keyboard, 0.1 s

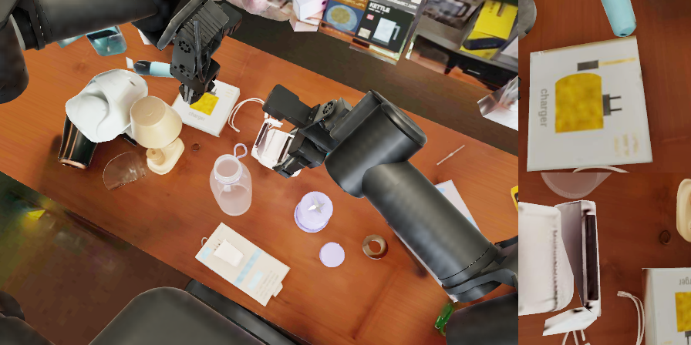R 56 678 296, -42 89 17, 40 2 91, 76. L -149 655 423, -26 96 2, 84 24 -49, 4. Camera 763, 0 94 35, 100 0 0

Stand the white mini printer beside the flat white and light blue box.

R> d13 r18 s14 q6 x41 L> x1
